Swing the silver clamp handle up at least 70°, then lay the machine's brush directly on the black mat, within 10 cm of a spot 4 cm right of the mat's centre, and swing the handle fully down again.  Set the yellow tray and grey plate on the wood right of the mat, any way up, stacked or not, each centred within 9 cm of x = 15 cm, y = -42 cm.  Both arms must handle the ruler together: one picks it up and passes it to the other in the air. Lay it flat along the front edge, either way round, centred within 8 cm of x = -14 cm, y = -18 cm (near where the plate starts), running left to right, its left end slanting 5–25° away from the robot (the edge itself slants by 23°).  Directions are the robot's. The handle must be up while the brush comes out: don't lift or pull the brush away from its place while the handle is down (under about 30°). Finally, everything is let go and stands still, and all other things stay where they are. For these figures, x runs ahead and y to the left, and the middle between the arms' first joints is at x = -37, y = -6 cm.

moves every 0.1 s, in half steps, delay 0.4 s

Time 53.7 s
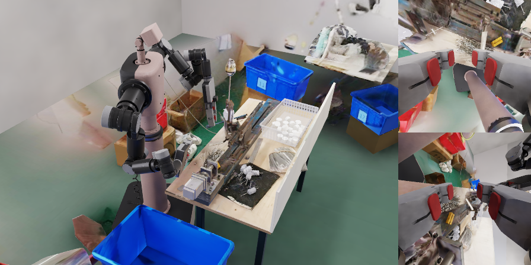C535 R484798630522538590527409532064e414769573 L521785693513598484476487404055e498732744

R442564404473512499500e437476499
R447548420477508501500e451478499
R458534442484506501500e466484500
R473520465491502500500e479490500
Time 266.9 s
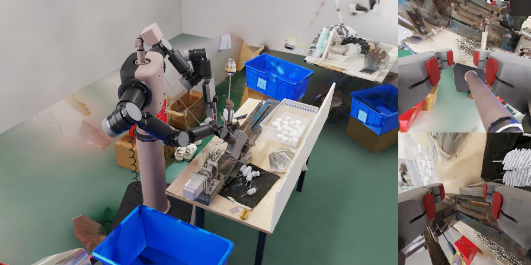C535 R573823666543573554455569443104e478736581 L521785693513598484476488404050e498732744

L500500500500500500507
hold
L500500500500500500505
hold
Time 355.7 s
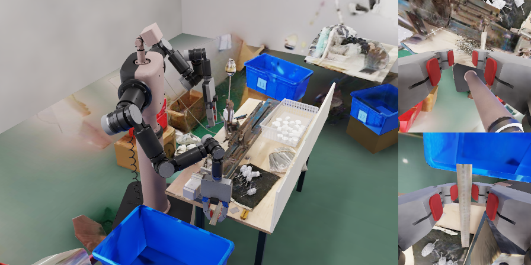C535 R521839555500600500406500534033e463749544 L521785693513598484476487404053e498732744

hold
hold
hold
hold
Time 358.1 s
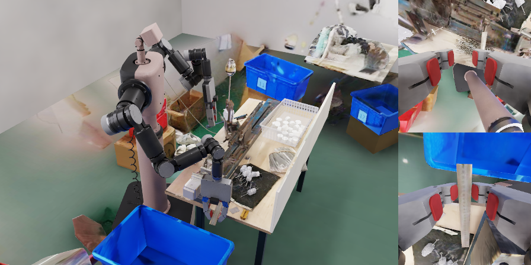C535 R521839555500600500406500534033e463749544 L521785693513598484476487404053e498732744

hold
hold
hold
hold
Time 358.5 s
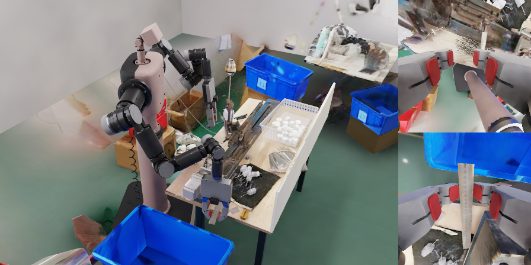C535 R520839555500600500406500533021e463749544 L521785693513598484476487404052e498732744

L500500500500500500506
hold
R500500500500500500506
hold
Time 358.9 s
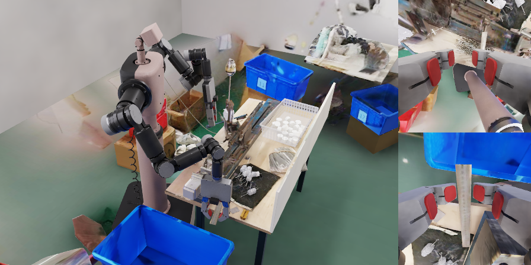C535 R521839555500600500406500533024e463749544 L521785693513598484476487404056e498732744

hold
L500500500500500500506
hold
hold
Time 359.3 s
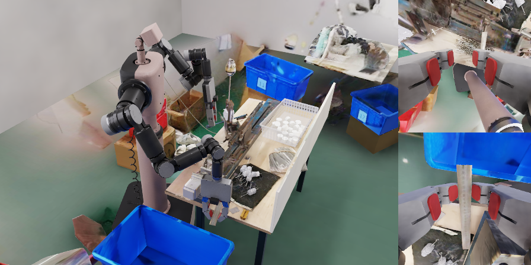C535 R520839555500600500406500533020e463749544 L521785693513598484476487404050e498732744

hold
hold
hold
hold
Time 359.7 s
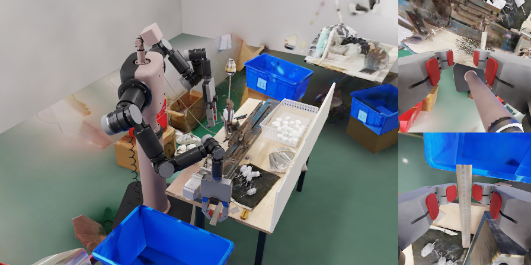C535 R520839555500600500406500533024e463749544 L521785693513598484476487404052e498732744

R500500500500500500505 L500500500500500500506
hold
hold
hold
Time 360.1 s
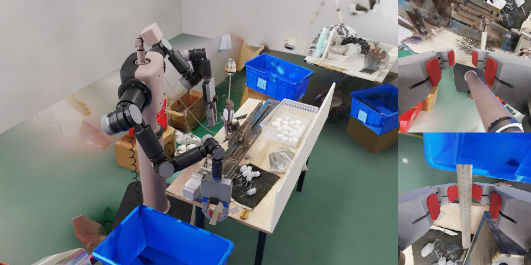C535 R520839555500600500406500533022e463749544 L521785693513598484476487404056e498732744

hold
L500500500500500500506
hold
hold
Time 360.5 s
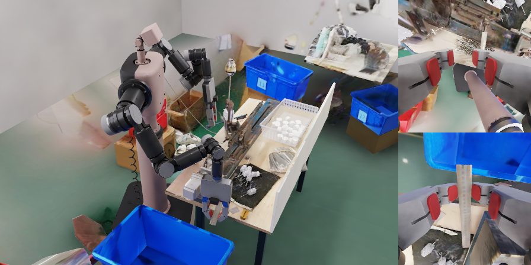C535 R520839555500600500406500533023e463749544 L521785693513598484476487404051e498732744

hold
hold
hold
hold
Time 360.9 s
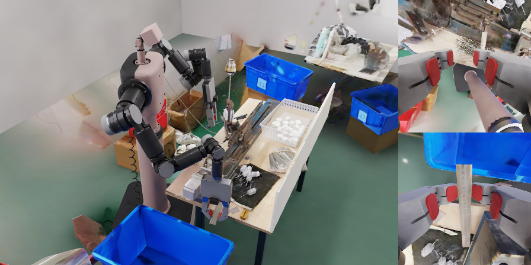C535 R520839555500600500406500533023e463749544 L521785693513598484476487404052e498732744

L502500501500500500505
hold
hold
hold
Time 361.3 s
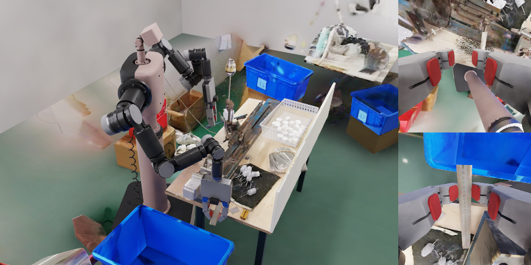C535 R520839555500600500406500533019e463749544 L521785693513598484476487404056e498732744

hold
L500500500500500500507
hold
hold
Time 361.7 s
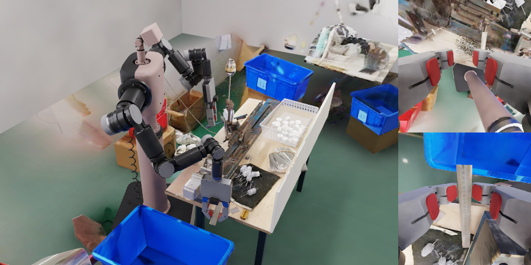C535 R520839555500600500406500533024e463749544 L521785693513598484476487404049e498732744

hold
hold
L500500500500500500506
hold
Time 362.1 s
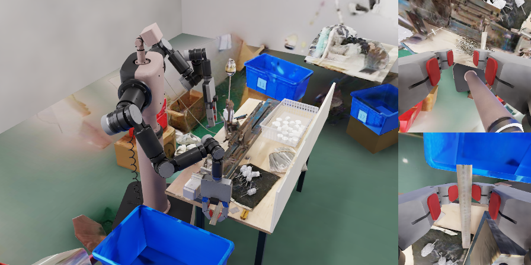C535 R520839555500600500406500533023e463749544 L521785693513598484476487404053e498732744

L500500500500500500505
hold
hold
R500498500
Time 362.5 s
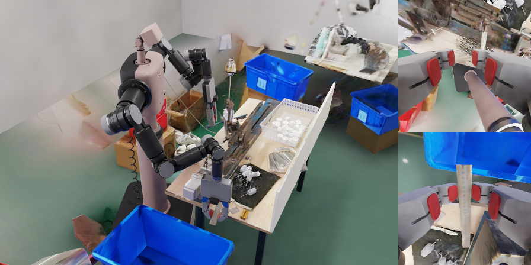C535 R520839555500600500406500533023e463749544 L521785693513598484476487404056e498732744

R500492500
R501488498 L500500500500500500506
R504470497
R505452498
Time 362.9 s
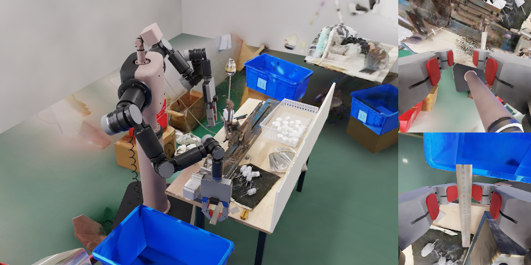C535 R521839555500600500406500533023e463749544 L521785693513598484476487404050e498732744

R509434500
R511422501
R500500500 L500500500500500500506
R500500500
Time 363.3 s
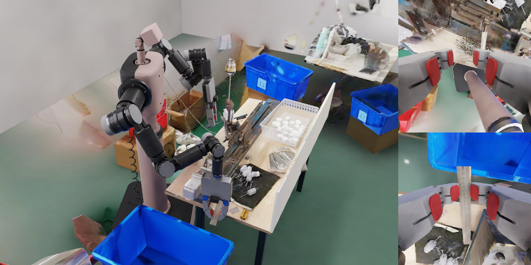C535 R521833554500600500406500533023e464748544 L521785693513598484476487404052e498732744

R494486499 L500500500500500500505
R507486499
hold
hold
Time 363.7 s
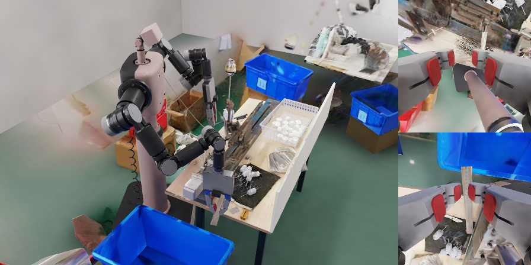C535 R520827554499600500406499533022e467745544 L521785693513598484476487404056e498732744

hold
L500500500500500500507
hold
hold
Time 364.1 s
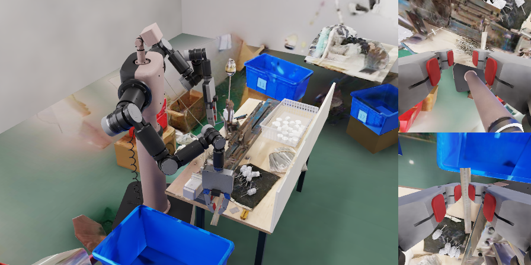C535 R522825554501600500406501533022e467745544 L521785693513598484476487404049e498732744

hold
hold
hold
hold
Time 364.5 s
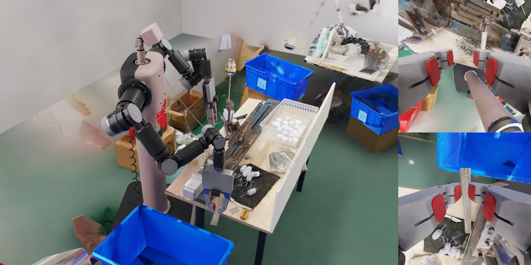C535 R522825554501600500406501534022e467745544 L521785693513598484476487404053e498732744

L500500500500500500506
hold
hold
hold
